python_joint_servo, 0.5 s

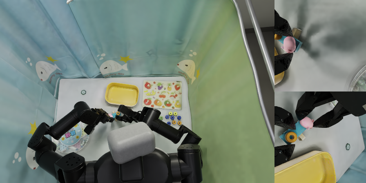R joints -19 -22 52 -116 -23 61 4, 363 101 60, 35 60 -72, 86 -50 0, 36. L joints -42 53 -58 -116 -88 -72 -35, 345 161 60, 18 -19 -97, 71 71 0, 39. Camera 55 -34 1325, 34 -1 -94, -9 -100 -2
right.servo_j([-0.328, -0.376, 0.905, -2.028, -0.404, 1.064, 0.065])
right.gripper.move(0.036)
left.servo_j([-0.733, 0.931, -1.004, -2.019, -1.537, -1.257, -0.614])
left.gripper.move(0.039)

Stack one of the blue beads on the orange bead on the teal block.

right.servo_j([-0.291, -0.416, 0.844, -2.160, -0.445, 1.156, 0.038])
right.gripper.move(0.038)
left.gripper.move(0.028)
